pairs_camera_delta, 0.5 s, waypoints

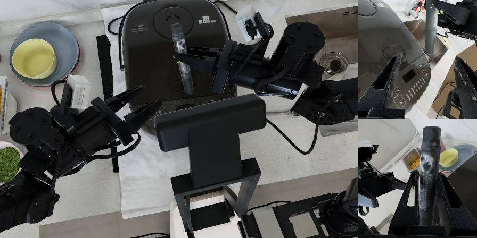R 12 -113 495, -95 -28 12, 28 -61 74, 19. L -60 -38 505, 78 -58 26, 55 41 -73, 59. Camera 789, 0 -24 -97

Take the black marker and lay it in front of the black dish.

R: position x=-13 y=+5 z=+1 rotation rx=-0.4 ry=-1.4 rz=+1.2 grip=-12 | L: position x=+10 y=-3 z=+0 rotation rx=+0.2 ry=+1.0 rz=+1.2 grip=-1
